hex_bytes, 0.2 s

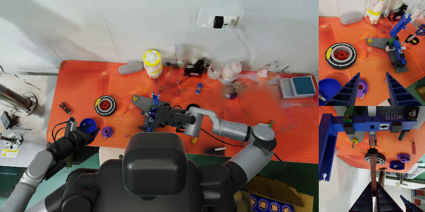R -49 1058 305, -64 70 33, -25 21 -94, 8. L -315 1037 231, 55 50 67, 83 -29 -47, 49. Camera 1244, 0 95 31, 100 0 0

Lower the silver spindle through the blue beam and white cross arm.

829804821800800800FFF800800800800800800835
